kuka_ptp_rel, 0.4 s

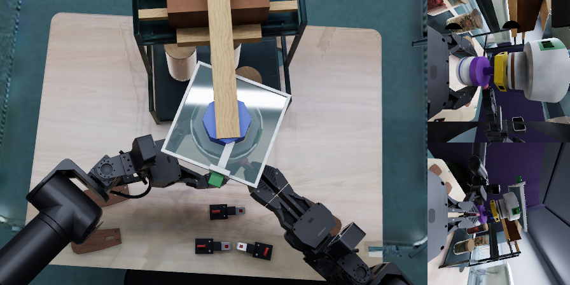R joints 19 -40 44 -105 -28 -31 5, 316 -11 229, 68 74 0, 71 -65 -25, 7. L joints -2 46 -38 -98 28 -11 -32, 372 29 192, 37 -90 -23, -93 -38 -1, 84. Camera 167 53 1206, 20 1 -98, 6 -100 0

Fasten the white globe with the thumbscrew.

R: PTP_REL {A1 -0.07, A2 -0.11, A3 -0.21, A4 0.52, A5 2.97, A6 -0.36, A7 -1.08}
R: GRIP(22.5)
L: PTP_REL {A1 0.00, A2 0.00, A3 0.00, A4 0.12, A5 0.00, A6 0.10, A7 0.00}
L: GRIP(70.0)
